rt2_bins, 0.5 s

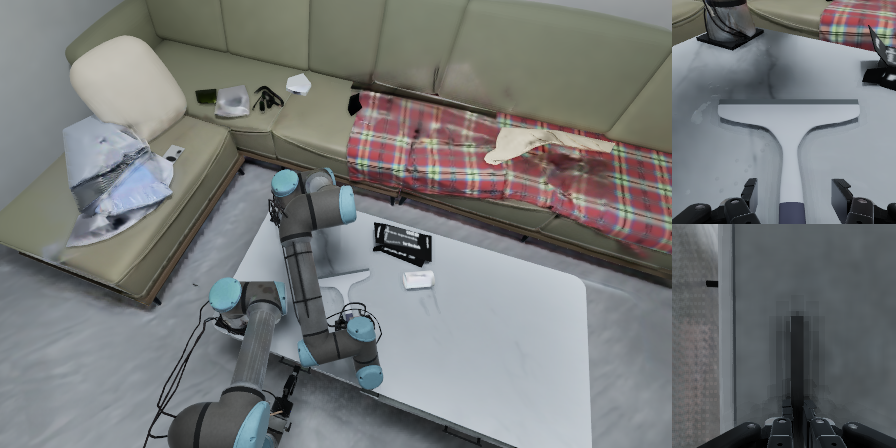R 277 -372 57, 1 100 -2, 1 2 100, 11. L 422 -142 263, -36 64 -67, 87 49 0, 64. Camera 463 -425 1453, -16 46 -87, 94 33 0

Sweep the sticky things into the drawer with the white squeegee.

0 128 131 128 128 128 128 255 129 127 132 128 128 128 69
